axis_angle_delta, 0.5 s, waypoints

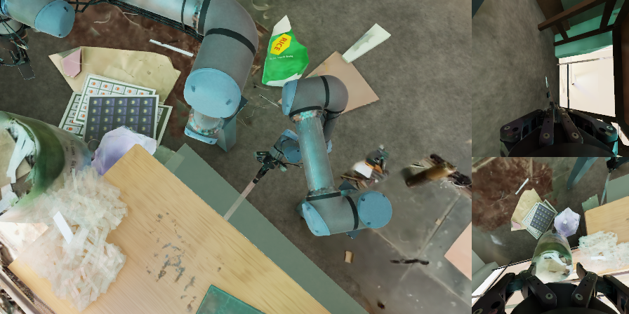R 370 -709 1185, 35 -17 -92, 35 94 -4, 88. L 108 -21 377, 87 3 -48, 49 -2 87, 4. Camera 285 -5 1968, -13 -11 -99, -65 76 0

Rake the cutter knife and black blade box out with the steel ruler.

right position: 0.0 0.0 0.0; gripper: 8.7
left position: 8.6 2.8 0.6; rotation: -0.69 0.65 0.32 2.1; gripper: 0.0
